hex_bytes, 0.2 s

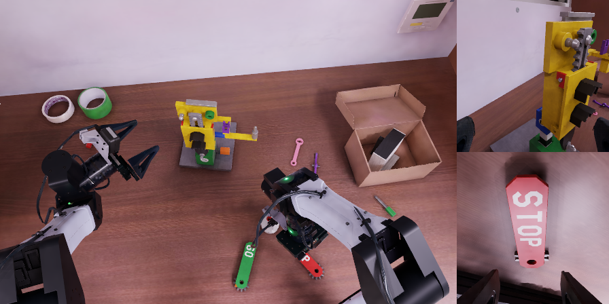R 167 856 184, 23 94 -27, 78 -1 63, 44. L -206 679 399, 76 -2 65, 65 -1 -76, 84. Camera 919, -2 88 47, 100 2 0

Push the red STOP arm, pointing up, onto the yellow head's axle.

7FE80184F8008008008698008008008008008001A2
